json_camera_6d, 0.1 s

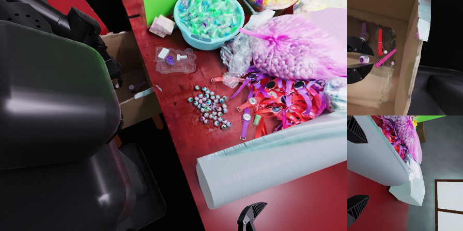R 261 239 479, 72 -51 48, 67 70 -26, 94. L -272 -145 963, 8 54 84, -85 48 -23, 15. Camera 751, 0 -37 -93
{"right": {"position": [0.261, 0.239, 0.479], "rotation": [0.201, -0.510, -0.837, 0.669, 0.695, -0.263], "gripper": 0.094}, "left": {"position": [-0.272, -0.145, 0.963], "rotation": [0.527, 0.689, -0.498, -0.846, 0.482, -0.228], "gripper": 0.015}}

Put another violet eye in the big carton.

{"right": {"position": [0.261, 0.239, 0.479], "rotation": [0.201, -0.510, -0.837, 0.669, 0.695, -0.263], "gripper": 0.094}, "left": {"position": [-0.276, -0.141, 0.968], "rotation": [0.530, 0.688, -0.495, -0.845, 0.481, -0.236], "gripper": 0.026}}
